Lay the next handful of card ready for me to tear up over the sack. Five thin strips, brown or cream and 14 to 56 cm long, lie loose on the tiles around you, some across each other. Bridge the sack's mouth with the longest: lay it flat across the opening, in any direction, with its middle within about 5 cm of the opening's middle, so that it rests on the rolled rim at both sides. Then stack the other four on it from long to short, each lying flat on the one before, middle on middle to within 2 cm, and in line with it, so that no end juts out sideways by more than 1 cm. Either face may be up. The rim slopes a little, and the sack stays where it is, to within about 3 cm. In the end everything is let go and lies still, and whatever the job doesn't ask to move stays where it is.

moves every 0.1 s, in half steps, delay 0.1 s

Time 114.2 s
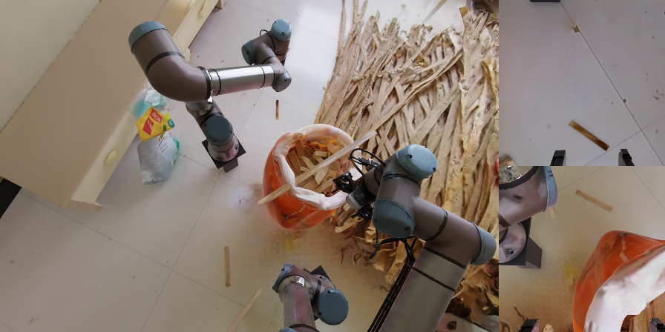C575 R570708272482597482444505583088 L527771429500600499447500585046

R286548396492496498500
R289552368492496498500
R336542389494498499500
R334548365492498498500
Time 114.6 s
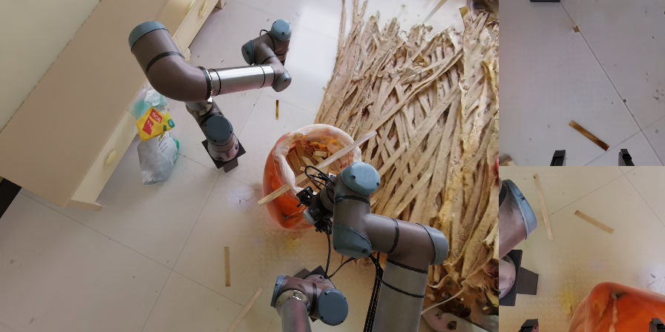C575 R543713261483596479443508582088 L527771429500600499447500585046

R346552346492498498500
R352556327491496496500
R366558318491496496500
R387554324491496496500
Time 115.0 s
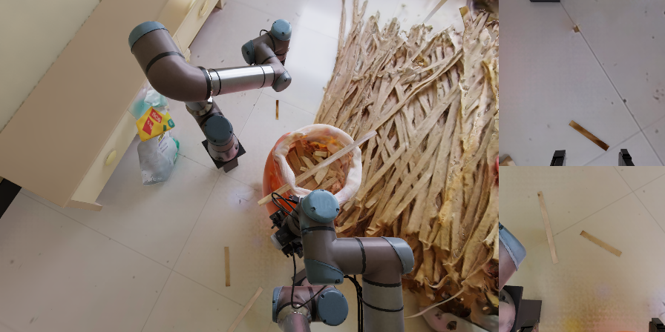C575 R524719243484596475442511581088 L527771429500600499447500585046

R412548341491496496500
R436540368493498497500
R458530402494498497500
R476520436
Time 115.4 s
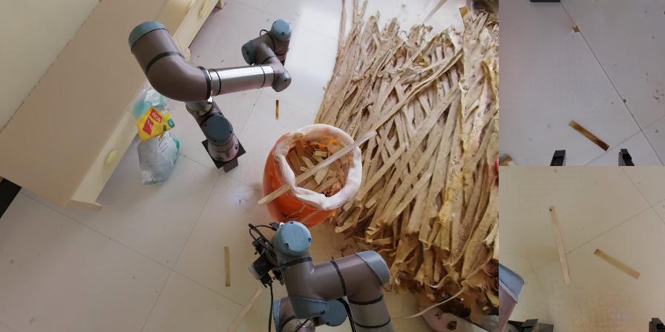C575 R512725224486595471441515579088 L527771429500600499447500585046

R487512463
R493506482
R498504491
R499502496
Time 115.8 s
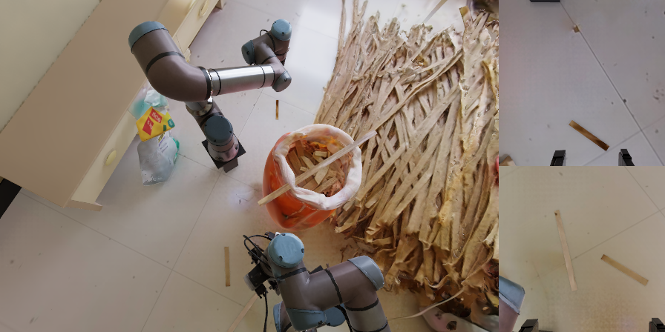C575 R510727218487595470441517579088 L527771429500600499447500585046

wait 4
R497502504
R492508509
R482518517500498498500
R472532527501498496500
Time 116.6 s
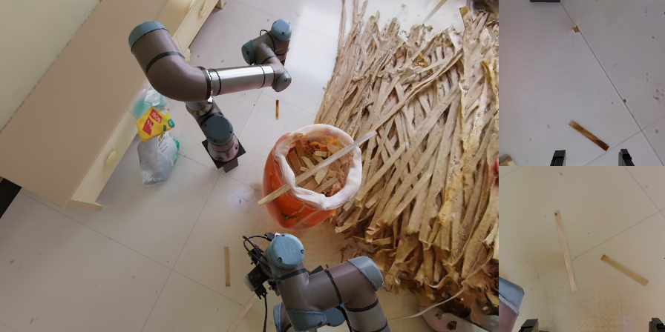C575 R509727218487595471441516579088 L527771429500600499447500585046

R458546537501496494500
R445562544503494493500
R430578548504492491500
R413596549506492491500
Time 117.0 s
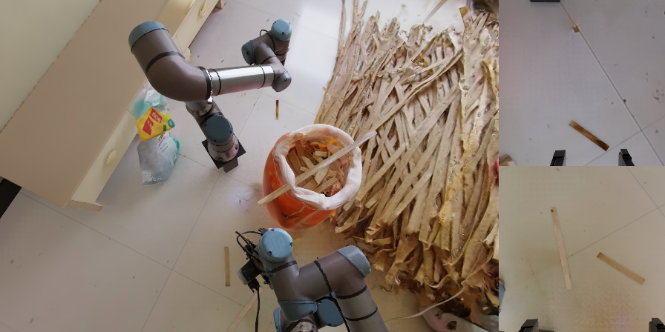C575 R505732222489595471440517578088 L527771429500600499447500585046

R396616543506490489500
R382634532508490489500
R368654518509490487500
R360672498510490488500
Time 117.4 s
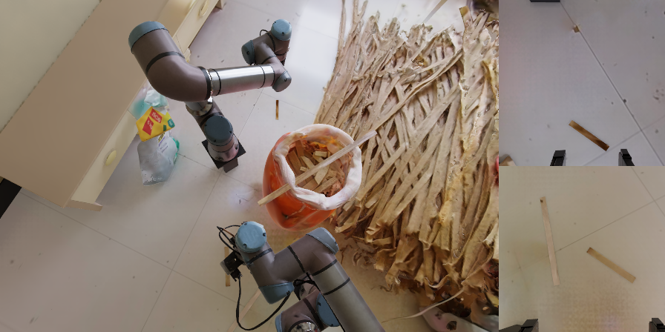C575 R495743227494596473438518576088 L527771429500600499447500585046

R354690476510488488500
R352704451512488490500
R387660454510490492500
R391670432509490494500
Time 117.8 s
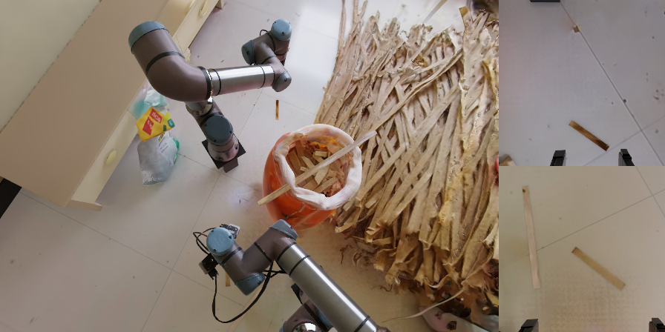C575 R476766226500597477435517574088 L527771429500600499447500585046

R397682409511490494500
R399706381513490494500
R423666400511492496500
R433678379511492496500
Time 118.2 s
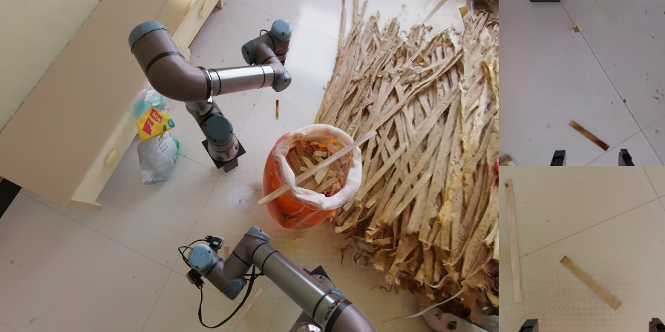C575 R462788216503598482432516572088 L527771429500600499447500585046

R447686360511492496500
R460704336513490498500
R475664365511492498500
R492670352510492500500
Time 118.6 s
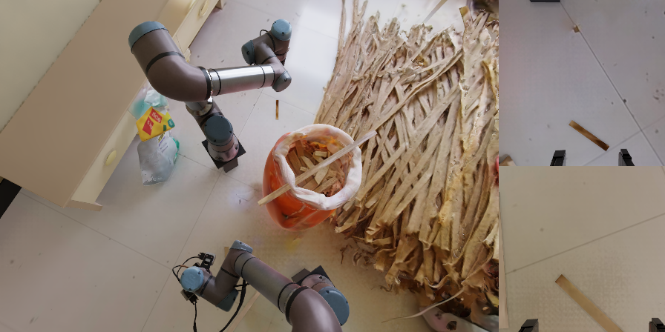C575 R455810200505599487430513570088 L527771429500600499447500585046

R512672343512492500500
R529684326512492502500
R531644361510492502500
R547644358509492504500
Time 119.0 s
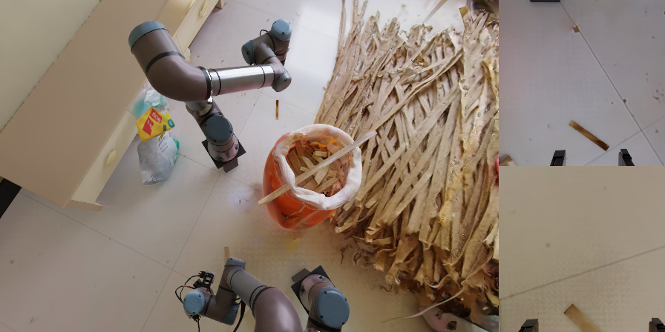C575 R455830181505600492428510568088 L527771429500600499447500585046

R564640359509492504500
R579644354509492504500
R593642355509492504500
R603634365507494505500
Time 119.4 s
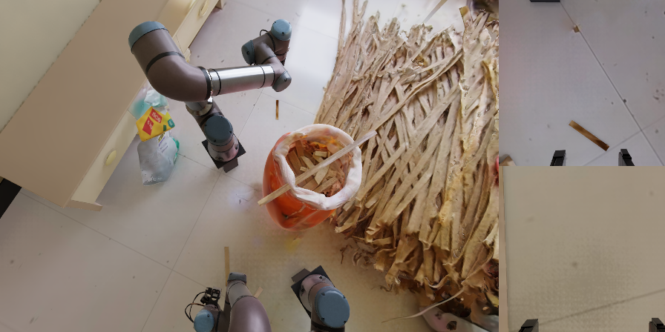C575 R461848164504600496425506566088 L527771429500600499447500585046

R606620380507494505500
R605606398505494505500
R598590415505494505500
R586572433503496505500
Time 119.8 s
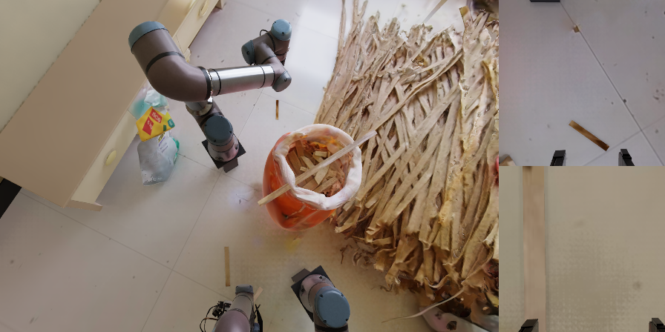C575 R473862148502600499423502564088 L527771429500600499447500585046

R573556449
R553540465
R535526478
R520516490
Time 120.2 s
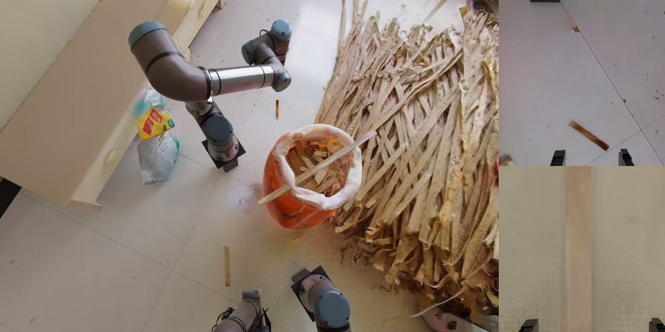C575 R482870141500600500422500563088 L527771429500600499447500585046

R511508496
R506504499
R504502501
hold
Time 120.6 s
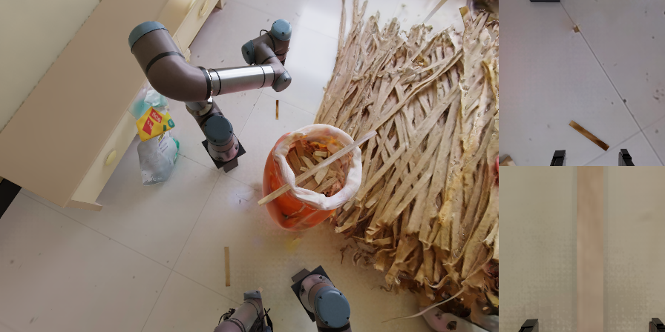C575 R484871140500600500422500563088 L527771429500600499447500585046

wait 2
R500504500502498500476
R500506500502498500476
R500508500502498500476
R498506500
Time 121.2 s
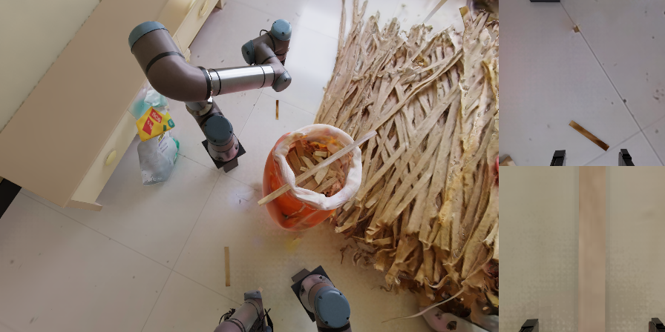C575 R485871141500600500422500563080 L527771429500600499447500585046

R498506498500500500468
R498506498500500500476
R498508498500500500476
R496506497500500500477
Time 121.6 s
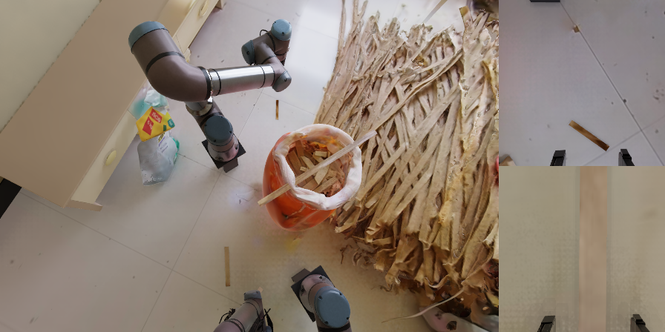C575 R485872140500600501422500562056 L527771429500600499447500585046

R498506500500500500492
R498504500
hold
R498502502
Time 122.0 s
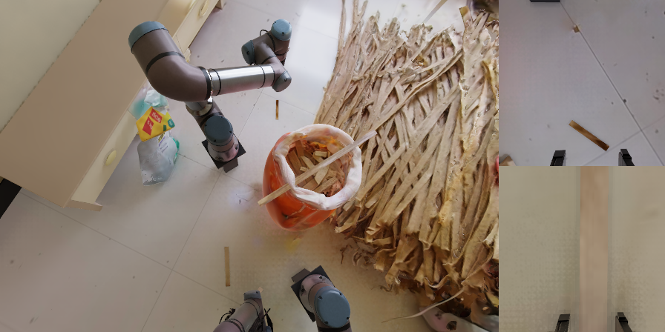C575 R485873140500600501422500562040 L527771429500600499447500585046

hold
R498502502
R500502502
hold
R500502502
hold
R500502502
R500502502
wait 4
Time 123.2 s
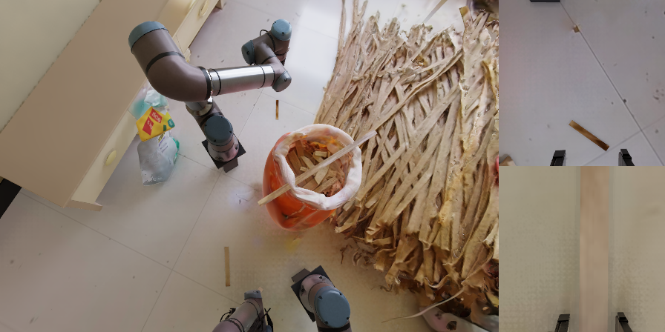C575 R485873141500600501422500562040 L527771429500600499447500585046

R500500502
R502502502
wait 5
R502500502
hold
hold
hold
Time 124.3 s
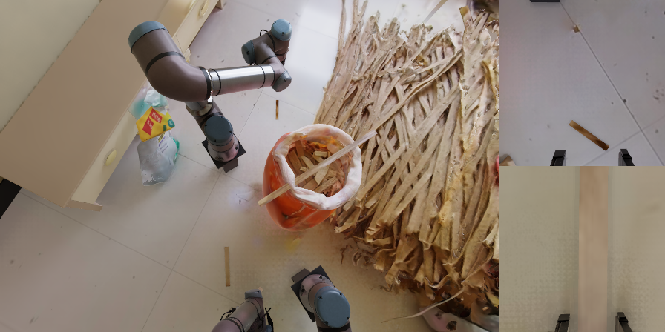C575 R485874141500600501422500563040 L527771429500600499447500585046

hold
hold
R500500500
R502500502
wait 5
R500502500
R502502500
hold
hold
hold
hold
R500500502
R502502502
hold
hold
hold
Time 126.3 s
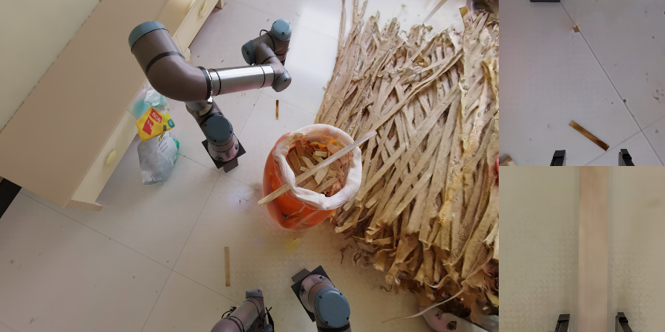C575 R486874142500600501422500562040 L527771429500600499447500585046

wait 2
R500496502
R502492502
R502494502
R500494502
R498498500
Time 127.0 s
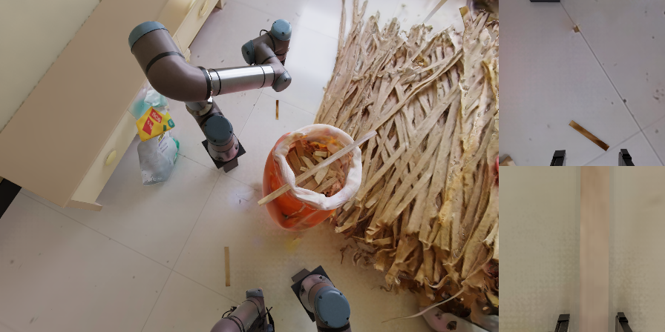C575 R486874142500600501422500563040 L527771429500600499447500585046

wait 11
R500500500500500500493
R500500502500498500493
R500500502500498500485
R500500500500498500485
